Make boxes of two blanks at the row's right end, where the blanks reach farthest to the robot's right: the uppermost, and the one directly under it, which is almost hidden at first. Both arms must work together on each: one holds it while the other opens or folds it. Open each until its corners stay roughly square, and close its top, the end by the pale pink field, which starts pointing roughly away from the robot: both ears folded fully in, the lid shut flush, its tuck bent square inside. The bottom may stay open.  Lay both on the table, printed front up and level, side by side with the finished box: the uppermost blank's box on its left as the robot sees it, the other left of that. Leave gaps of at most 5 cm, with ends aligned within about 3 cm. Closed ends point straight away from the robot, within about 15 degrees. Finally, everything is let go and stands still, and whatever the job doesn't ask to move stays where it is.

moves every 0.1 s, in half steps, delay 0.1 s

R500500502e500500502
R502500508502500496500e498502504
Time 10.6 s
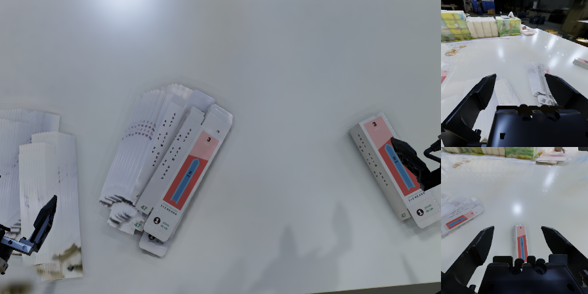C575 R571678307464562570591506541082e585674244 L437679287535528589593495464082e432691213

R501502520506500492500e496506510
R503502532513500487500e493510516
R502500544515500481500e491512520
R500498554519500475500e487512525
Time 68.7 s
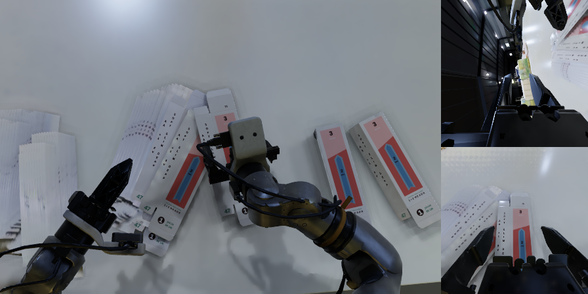C575 R506718314473568568596514524081e558696262 L472684296555504583483598507028e443707221

R496498500
hold
hold
hold
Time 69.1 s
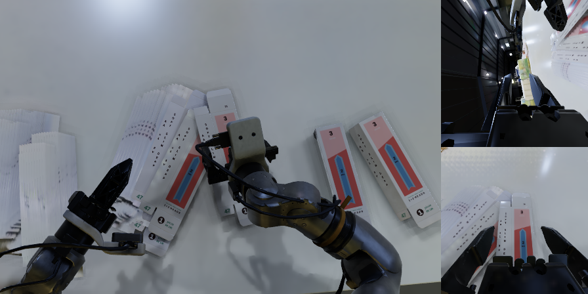C575 R505717314472567568596514525081e558696262 L472684296555504583483598507028e443707221

hold
R496508500498498500500
R494518500
R496518500500498500500
R498518500
R500518500
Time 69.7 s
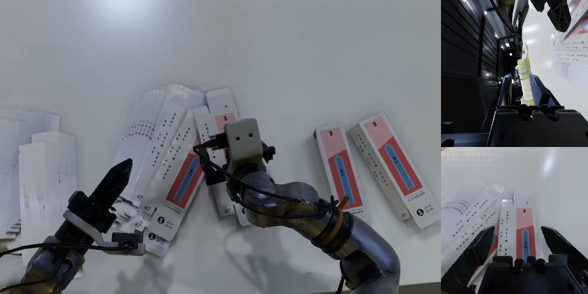C575 R504719314471567568595515527081e557696262 L472684296555504583483598507028e443707221

R500520502
R500516500
R500514500
R500514500
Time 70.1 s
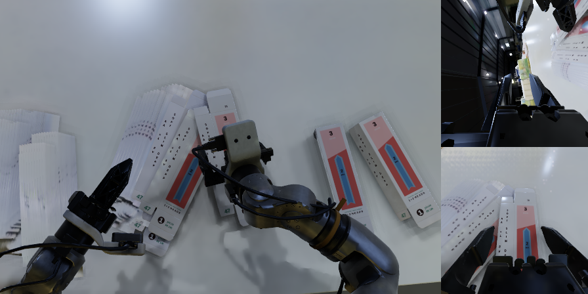C575 R503721314471567568595514527081e557697261 L472684296555504583483598507028e443707221

R502514500
R502514500
R502510500
R502508500
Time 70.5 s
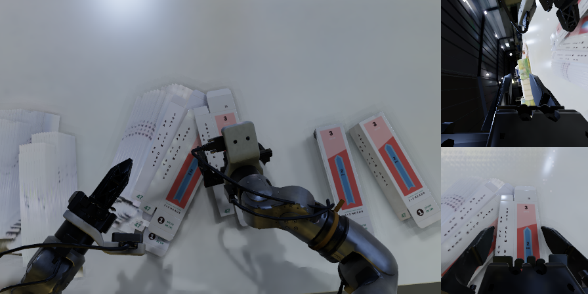C575 R503723314471567568595514527081e557698261 L472684296555504583483598507028e443707221

R502506498
R502504498
R502504498
R502504500
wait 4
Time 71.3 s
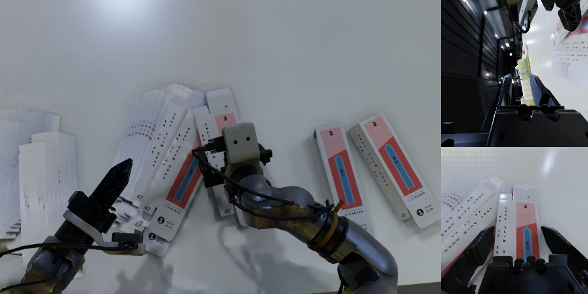C575 R503724314471567568595514526081e557698260 L472684296555504583483598507028e443707221

hold
R500502500498500504500
R500502500498500506500
R502500500498500506500
R504498502
hold
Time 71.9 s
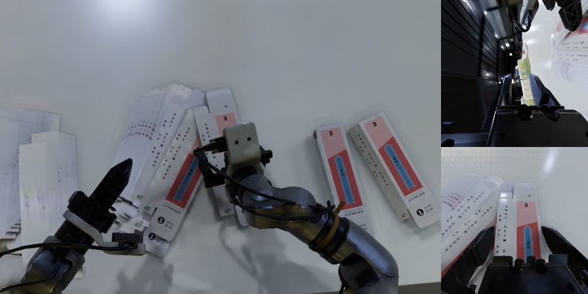C575 R503724314469568567595516527081e557698260 L472684296555504583483598507028e443707221

hold
hold
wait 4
R498500498500500500494
R498500498500500500494
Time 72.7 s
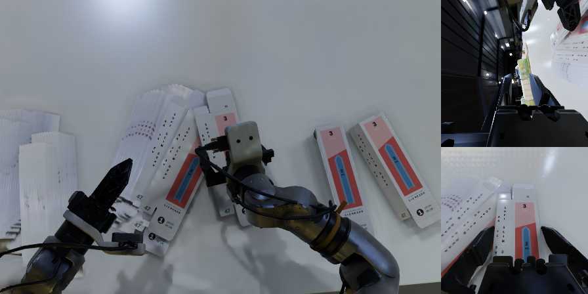C575 R504724314469567567595517526080e557698260 L472684296555504583483598507028e443707221

R500500500500500500488
R498500500500500500488
R500502500500500500489
R500502500500500500494
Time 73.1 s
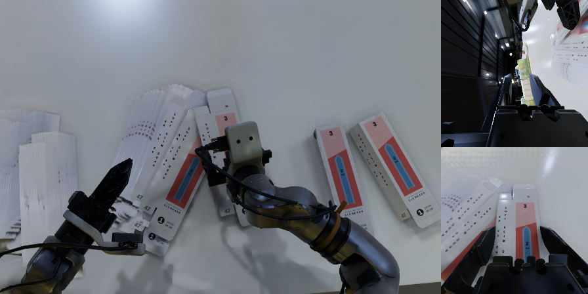C575 R504724314469567568595517526074e557698260 L472684296555504583483598507028e443707221

R500500500500500500494
R502494500500500500494
R504486500500500500504
R506464510504484498500
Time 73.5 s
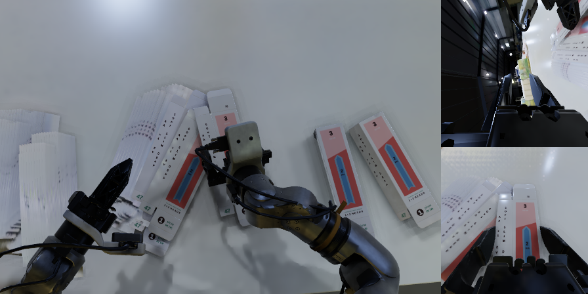C575 R504724314469567567595517526074e558697260 L472684296555504583483598507028e443707221

R505446522508470498500
R509436518512462495500 L520498511
R512438507514462491500 L539494524
R518436499519462487500 L553492532
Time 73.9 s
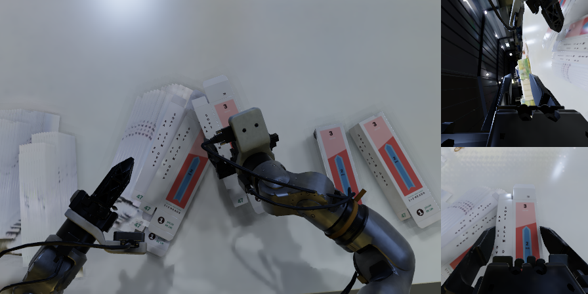C575 R505715317460565565590513542074e562691263 L473684297555504583483598507028e444707223

R516432493521462485500 L555496532
R520432493521464485500 L555498532
R520432493523466485500 L557498533
R516454499517480489500 L537498520
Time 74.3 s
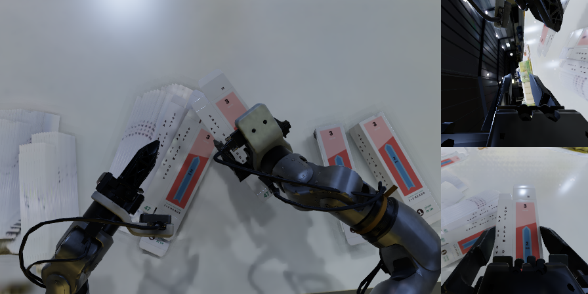C575 R508705315451562562578500562074e569682264 L483682302555503583483598507028e448710231

R516456501516482491500 L533500517
R514456501514482491500 L533498517
R522452505519482489500 L537494520
R512466505512488493500 L523498513
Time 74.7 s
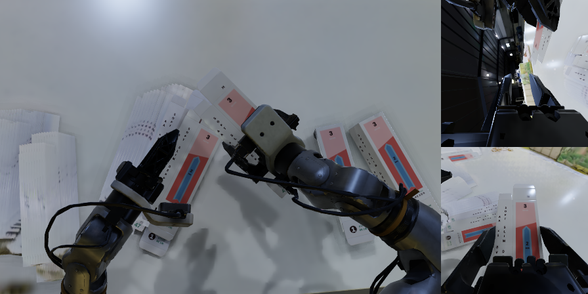C575 R510698314446560559569491572074e573676264 L489681306555504583483598507028e452711237

R514472507512492495500 L520500511
R512472507510492494500 L518498511
R516470509512494495500 L520496511
R514470509510494496500 L518496511
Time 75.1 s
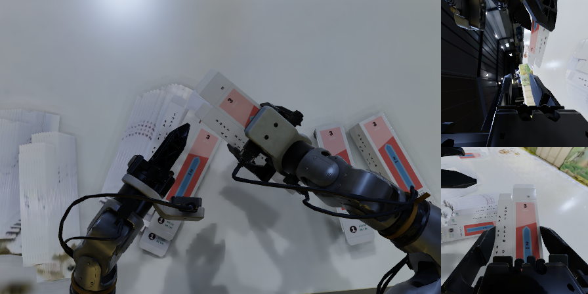C575 R511694313443559557562485577074e574673263 L492681308555504583483598506028e454711240

R514474509510496496500 L518496509
R514472511510496496500 L516496509
R512472509510494496500 L516496509
R512476511510498498500 L514494507
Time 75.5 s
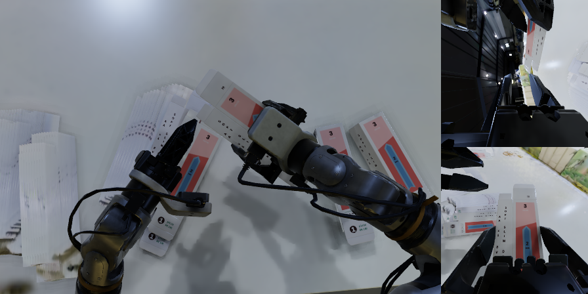C575 R512692313442559556558482579074e575671262 L494681309555505583483598506028e455711241

R508482510508500498500 L510496504
R506486510506502500500 L506496502
R507488512504504500500 L504496502
R509490512504504500500 L504494500
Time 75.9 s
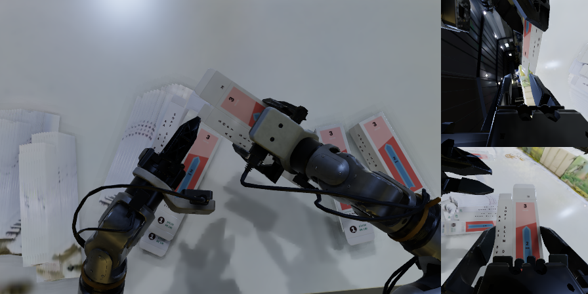C575 R512690312441558556555479581074e576670262 L495681310555505583483598506028e456711242

R509490512504506500500 L504494500
R508492510 L502496500
R506494506
hold
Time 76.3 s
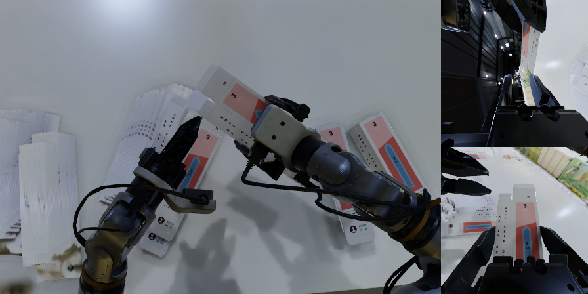C575 R513689313442557558557478579074e576670262 L496681310555505583482598506028e456711243

hold
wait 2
R500500500500500500490 L506508502504516496500
L510514504510530492500
L510522506512542491500
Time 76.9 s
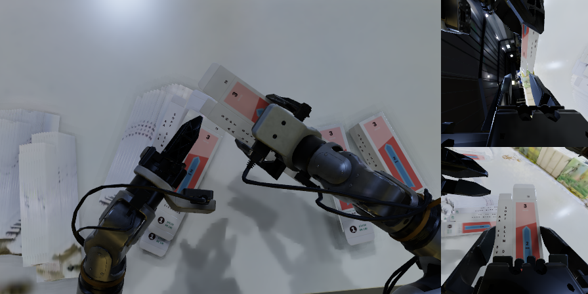C575 R514689314442557558557477579074e576670262 L496681310557503582482598508028e456711243

L510522506515544487500
L514520509515544487500
L518520509515544487500
L523516513508530490500
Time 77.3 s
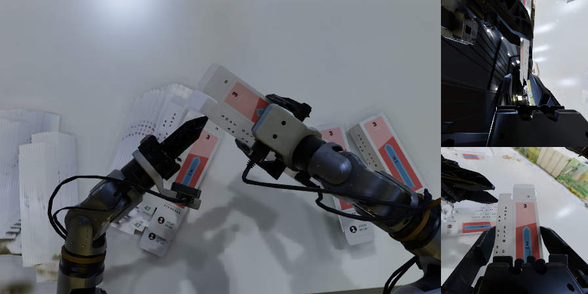C575 R514689314442557558557477579074e576670262 L499685312577492563493597522028e450707246

L525512513502518496500
R496500498 L523502515500508496500
L517498513
L513498513
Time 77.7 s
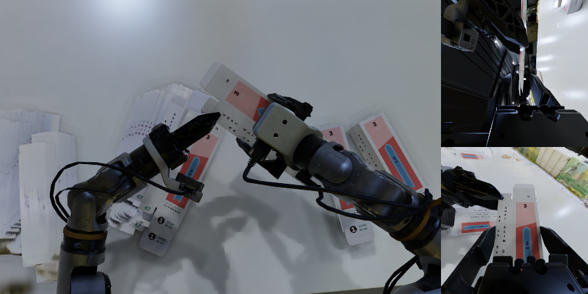C575 R514689314442557558557477579074e576669262 L503687314584488553498597525028e451705251

L508496508502500498500
L502494506502500498491
L496494504502500498491
L496492502502500498484
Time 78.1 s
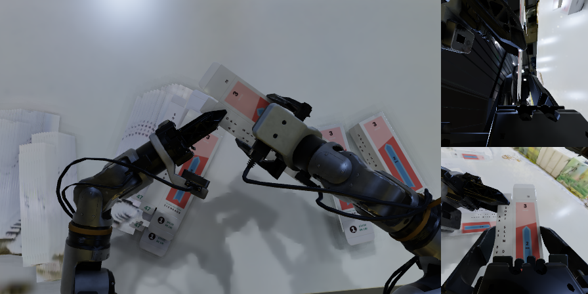C575 R514689314442557558557477579074e576670262 L505688315584488552498597525022e452704253

L496492502502500498486
L496492502502500498490
L496494502
L496494502
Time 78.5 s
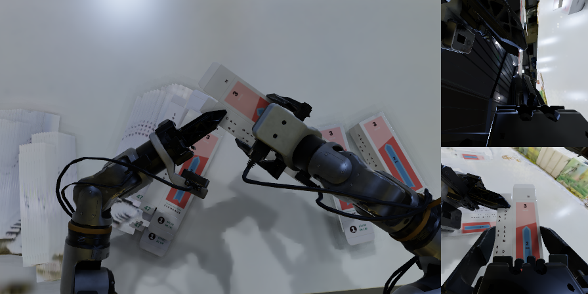C575 R514689314442557558557477579074e576670262 L505687315585488552498597525003e452704253

L496496502
L498496502
R504508500492502494514 L498496502
R506514500485504485509 L498496502
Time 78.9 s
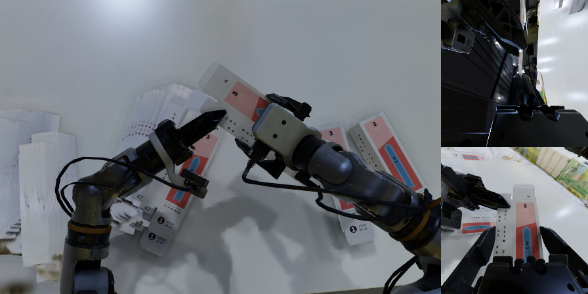C575 R513688314442557558557477579074e576669262 L505687315585488552498597526003e452704253

R508518498483504483507
R510518498485504487500
R510516498486504489500
R506510500492504494491
